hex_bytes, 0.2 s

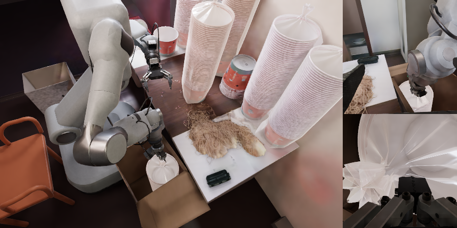R -12 1013 360, 25 89 -37, -48 45 75, 0. L -37 699 595, 21 16 -97, -98 0 -21, 100. Camera 919, 2 83 56, 100 -2 0

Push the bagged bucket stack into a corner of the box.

7CB7F78048188087E4FFF800800800800800800000
